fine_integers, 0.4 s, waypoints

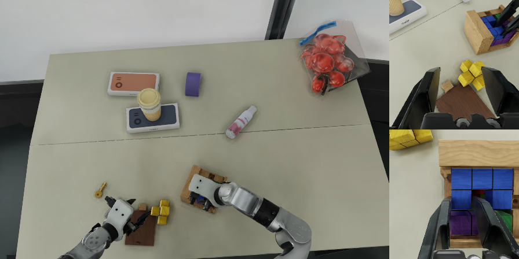R 299 -10 59, 18 48 -86, 94 -35 0, 23. L 251 165 122, 67 -52 -52, -61 -79 0, 49. Camera 48 -8 1058, 43 3 -90, 3 -100 -2
29896,-992,5925,-22722,-15831,-6217,2331,25109,16456,12245,23621,-8047,13223,4850

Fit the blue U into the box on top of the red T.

30418,171,5928,-22773,-15840,-6178,892,25114,16449,12254,23601,-8040,13247,4986
